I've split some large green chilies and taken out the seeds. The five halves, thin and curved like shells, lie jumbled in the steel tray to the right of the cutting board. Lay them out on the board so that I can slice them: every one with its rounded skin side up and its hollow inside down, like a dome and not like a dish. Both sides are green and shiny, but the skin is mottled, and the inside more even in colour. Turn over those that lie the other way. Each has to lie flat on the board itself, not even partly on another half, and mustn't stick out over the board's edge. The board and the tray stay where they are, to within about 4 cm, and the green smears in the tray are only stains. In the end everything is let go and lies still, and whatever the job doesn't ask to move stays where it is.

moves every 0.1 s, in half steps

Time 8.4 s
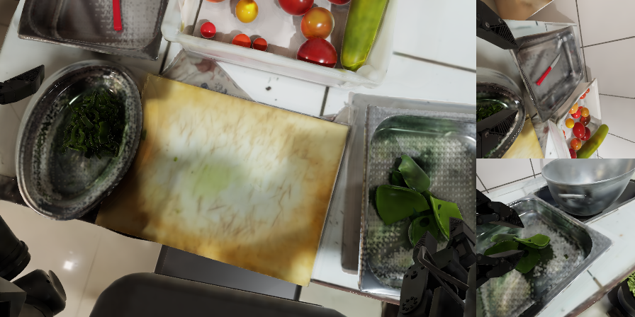C579 R595676257545574550442567454043e624589198 L414660336549558565580500440103e423655229

R507536504
R515530514
R516528518
R512520511
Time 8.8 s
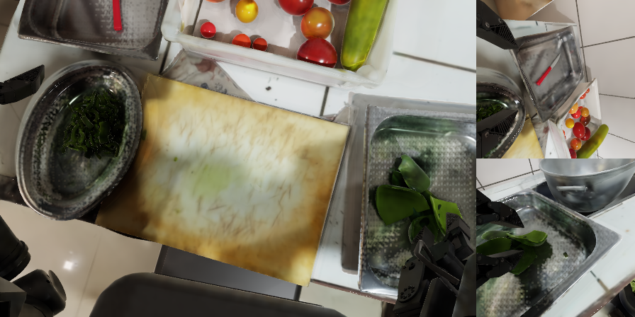C579 R598682259545574550441567454043e623590199 L414660336549558565580500440103e423655229

R507510504
R502504501498500501460
R502502499500500500460
R501500502500500500468
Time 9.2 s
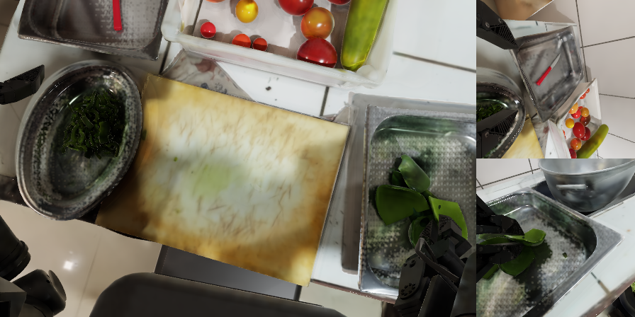C579 R598683260545574550441566454011e623590200 L414660336549558565580500440103e423655229

R500500500500500500487
R501500502500500500493
R501498502500500500493
R501500502500500500493
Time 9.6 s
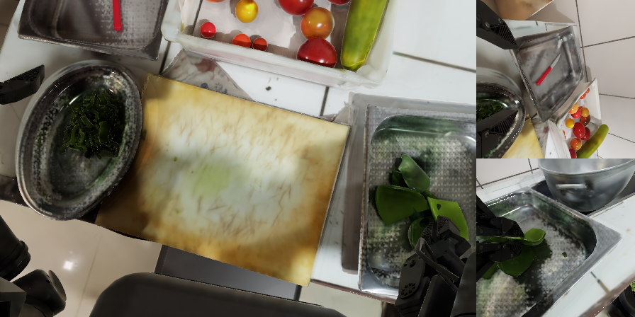C579 R598683260545574550441566454008e623590200 L414660336549558565580500440103e423655229

R501482502
R500464500
R501440504
R502428506
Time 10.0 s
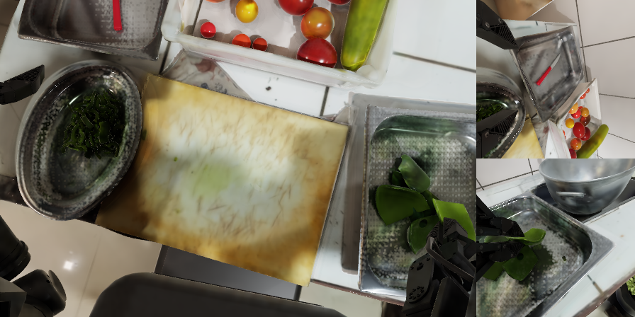C579 R598675259544576548441565453008e624588197 L414660336549558565580500440103e423655229

R503422512
R503422512
R503452510
R503480510
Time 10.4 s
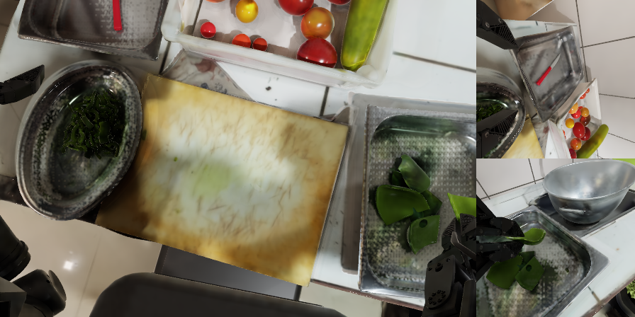C579 R598664260544575549441566453008e624584195 L414660336549558565580500440103e423655229

R501496502
hold
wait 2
R472492512497502511508
R446486522495506525500
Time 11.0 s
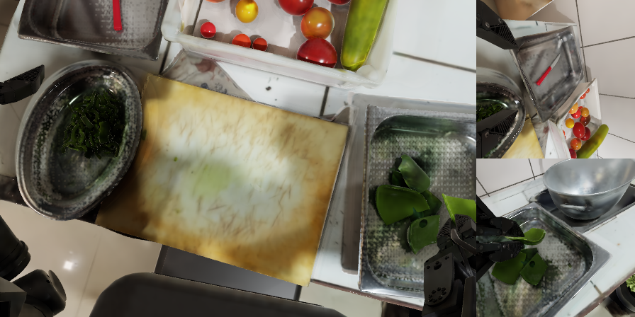C579 R594663260540579547436561453008e624584197 L414660336549558565580500440103e423655229

R453482533498506521500
R453482533498506521500
R441484532495506526500
R452484529496506522508
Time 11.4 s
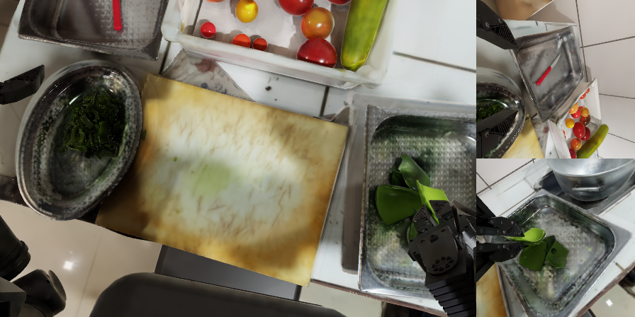C579 R583661265528586542424547454009e624581204 L414660336549558565580500440103e423655229

R452486529496506522500
R440488530493506527500
R452486529496506522500
R452488529496506522500
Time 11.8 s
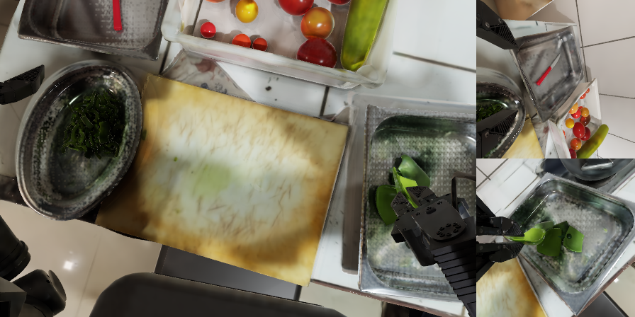C579 R572658270514592537416530456009e623579209 L414660336549558565580500440103e423655229

R440490530493508527500
R452490527496506522500
R450492527496506522500
R438494529493508527500
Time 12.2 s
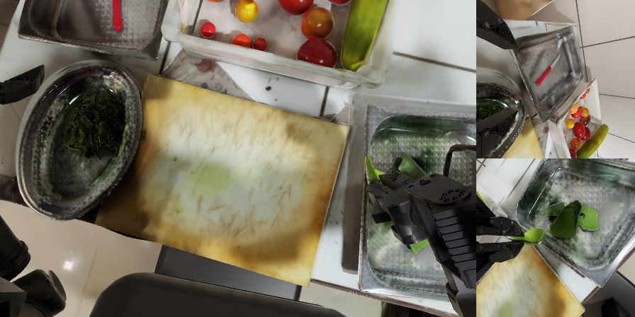C579 R560657275498594533410512459009e622578214 L414660336549558565580500440103e423655229

R451494525494506523500
R451498523494506523500
R439498526493508527500
R450500521494506523500
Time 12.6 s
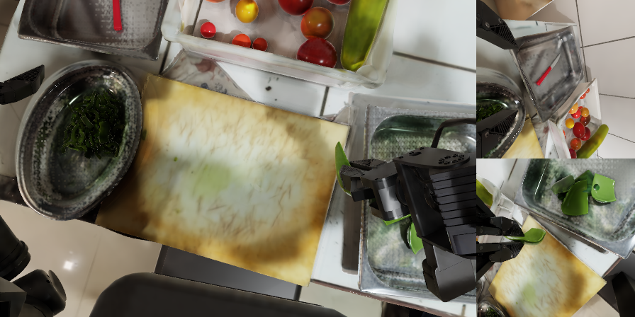C579 R549656280483594529407494463009e621578219 L414660336549558565580500440103e423655229

R451502523494506523500
R437502527491508528500
R448502522494506523500
R450504521494506523500
